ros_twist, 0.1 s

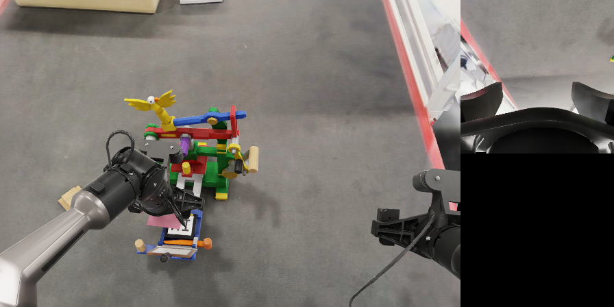R 278 -312 232, 62 -1 -79, 3 100 1, 85. L 352 105 110, 22 -4 -97, 14 99 -1, 65. Camera 22 -23 795, 56 0 -83, 1 -100 0

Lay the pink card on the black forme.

right_twist: {linear: {x: 0.000, y: 0.000, z: 0.000}, angular: {x: 0.00, y: 0.00, z: 0.00}}
right_gripper: {position: 0.086}
left_twist: {linear: {x: -0.018, y: -0.040, z: -0.007}, angular: {x: -0.03, y: -0.01, z: 0.08}}
left_gripper: {position: 0.061}
